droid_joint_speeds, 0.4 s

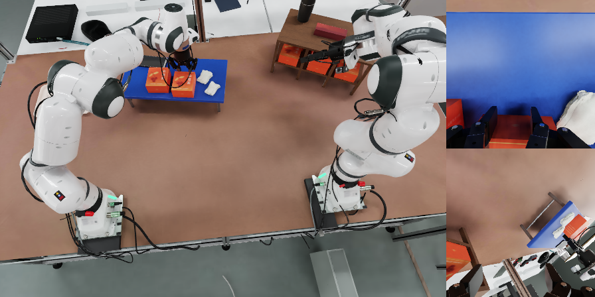R joints -44 -15 32 -146 75 117 96, 488 -442 277, 33 73 -59, -54 66 52, 80. L joints -49 40 16 -80 -10 118 -22, 587 107 160, 1 2 -100, -16 -99 -2, 45. Camera -320 -10 1136, 43 -3 -90, -10 -99 -2

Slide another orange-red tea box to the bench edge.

[0.17, 0.36, 0.30, 0.50, -0.61, 0.08, -0.28, 0.10, -0.10, -0.20, 0.02, -0.34, 0.02, 0.13, -0.05, 0.49]
